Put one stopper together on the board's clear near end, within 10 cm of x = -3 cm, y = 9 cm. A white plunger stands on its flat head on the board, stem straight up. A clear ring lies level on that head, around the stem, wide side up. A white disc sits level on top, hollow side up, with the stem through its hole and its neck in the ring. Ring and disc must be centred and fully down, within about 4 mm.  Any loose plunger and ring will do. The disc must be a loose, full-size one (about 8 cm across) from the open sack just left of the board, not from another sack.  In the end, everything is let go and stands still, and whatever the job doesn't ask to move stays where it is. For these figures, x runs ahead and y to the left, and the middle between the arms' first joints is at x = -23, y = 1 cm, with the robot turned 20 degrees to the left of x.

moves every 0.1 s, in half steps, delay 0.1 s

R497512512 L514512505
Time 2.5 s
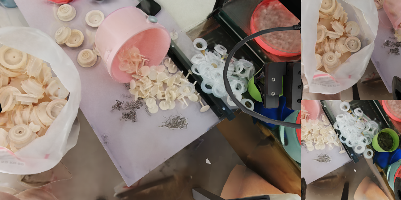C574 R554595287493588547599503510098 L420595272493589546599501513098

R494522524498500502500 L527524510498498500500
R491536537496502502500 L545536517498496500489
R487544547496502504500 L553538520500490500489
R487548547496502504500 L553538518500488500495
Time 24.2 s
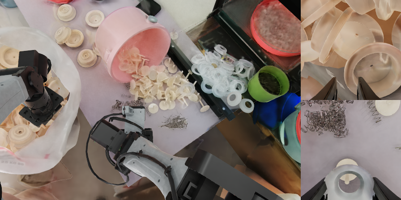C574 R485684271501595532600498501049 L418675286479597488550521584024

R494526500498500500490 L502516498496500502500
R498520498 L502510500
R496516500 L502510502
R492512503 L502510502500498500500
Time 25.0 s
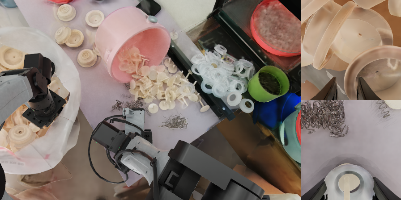C574 R485691271503595531600497501049 L417680285479596484550525583024

R494508502 L500508500
R494502502 L500504502
R494500502
R494500502 L502500504
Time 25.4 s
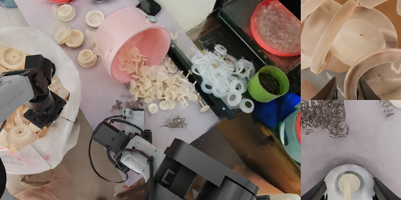C574 R484692272502595532600497501049 L417681285479596483550526582024

R494500502 L502500504
R494500502 L502500504
L502500504
L502500504
L502500504
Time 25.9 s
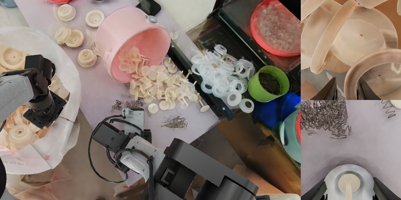C574 R484692272502595532600498501049 L417682285479596483551525582024

L502500504
L502500504
L502500504
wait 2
R500500500500500500522 L502498502502498500476
R502500500500500500522 L502498502502500500476
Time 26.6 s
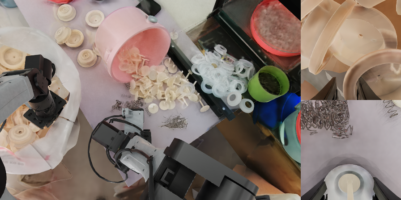C574 R484692272501595531600498501056 L417682285480596484551525583014

R502500500500500500514 L500498502500500502487
L500498500500500502487
L500498500500500502487
hold
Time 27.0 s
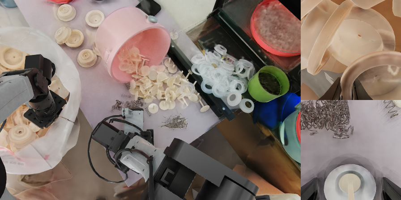C574 R483692272501595531600498501069 L417682285480597484551525583014

R498488502500500502500 L500486504504500502490
R494476506502500506500 L499472508508500503490
R494462506504500506500 L501458508510500503490
R494448506506500506500 L501442508512500503490
R498428506506500506500 L503422508512500503490
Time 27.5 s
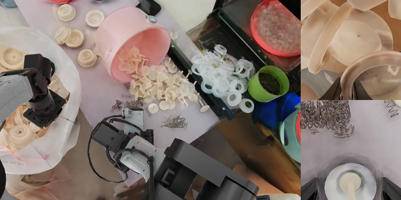C574 R483690271501595531600499502069 L417679286479597486551523583014

R502416506506500506500 L506410502510498503490
R524404508506500506500 L514388501508500503490
R545396509504500504500 L522370500508504501490
R565410511 L528374500508506501490
